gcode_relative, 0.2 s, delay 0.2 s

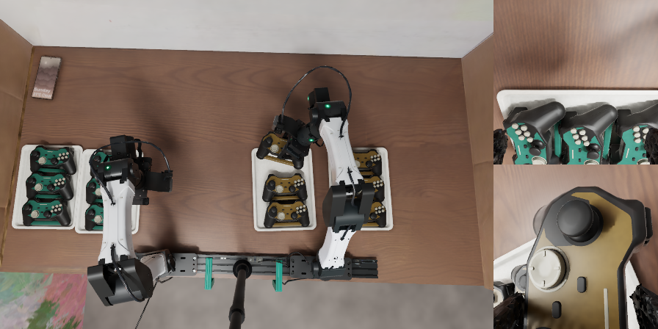R 376 -117 132, -19 53 -82, 89 -26 -37, 67. L 252 313 145, 2 8 -100, -100 1 -2, 92. Camera 142 8 1147, 17 -1 -99, 2 -100 1

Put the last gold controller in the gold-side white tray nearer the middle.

T1 G91 G1 X-3.2 Y-1.3 Z-16.6 A0.5 B-0.2 C3.0 S27.0
